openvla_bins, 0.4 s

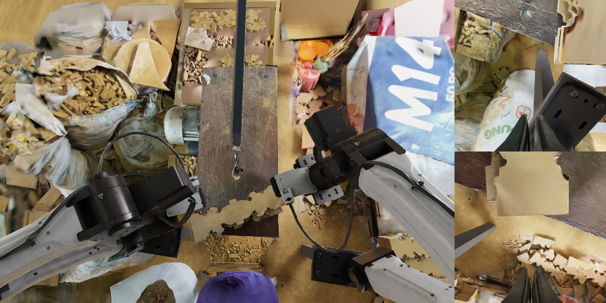R 172 82 631, -20 36 91, -34 -90 28, 6. L -136 130 614, 10 21 97, 34 91 -23, 7. Camera 1123, -7 -27 -96

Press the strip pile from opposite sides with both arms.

128 128 128 127 128 129 13 128 128 128 128 126 129 17
